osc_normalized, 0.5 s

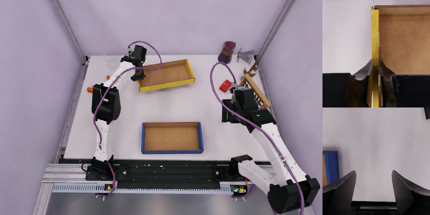R 228 -275 161, 62 1 -79, 3 -100 1, 58. L 507 183 86, 53 13 -84, 22 -98 -2, 8. Camera -179 25 966, 49 2 -87, 1 -100 -2

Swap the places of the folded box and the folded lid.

[0.198, -0.283, 0.054, 0.021, -0.054, 0.076, -0.38, 0.088, -0.036, -0.185, 0.058, 0.010, -0.167, 1.00]
